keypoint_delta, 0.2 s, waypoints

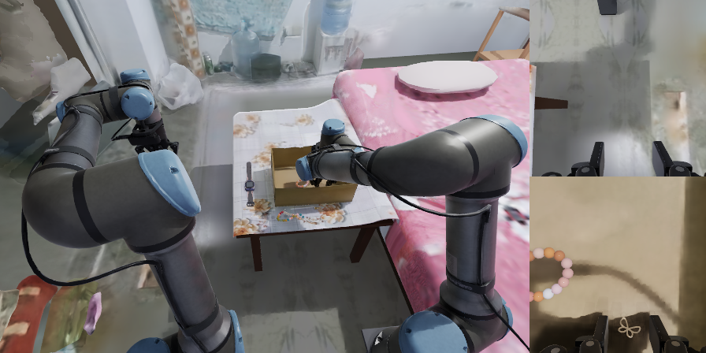R 212 883 741, 0 100 0, 100 0 7, 37. L -370 667 659, 2 97 -26, -100 0 -7, 44. Camera 909, -2 74 68, 100 3 0

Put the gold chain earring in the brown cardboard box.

R497474499491499510500501511 L500500500496500500504500500
